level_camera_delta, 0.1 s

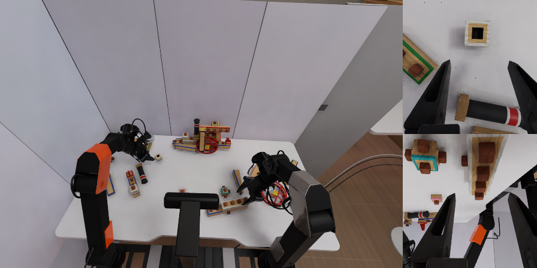R 198 704 305, -50 86 -13, 22 -2 -98, 53. L -245 726 534, 40 85 33, 66 -1 -75, 59. Camera 808, 3 72 70, 100 -4 0

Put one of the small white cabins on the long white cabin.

R500500500500500500499 L506508506500502501501
